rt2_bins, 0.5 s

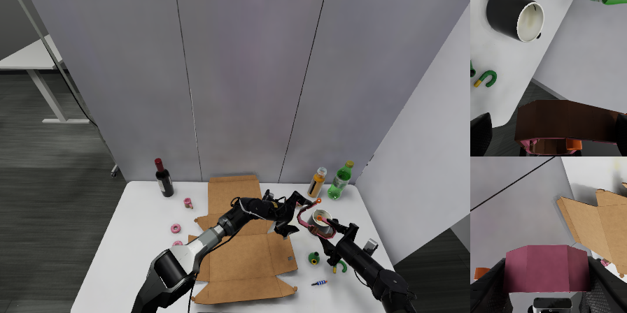R 314 -261 258, 86 36 -36, -48 38 -79, 55. L 357 -184 270, 22 -83 -52, 48 -37 80, 99. Camera -46 32 945, 71 2 -71, 3 -100 1

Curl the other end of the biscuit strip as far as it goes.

0 127 128 126 128 129 128 128 126 126 124 128 128 128 0
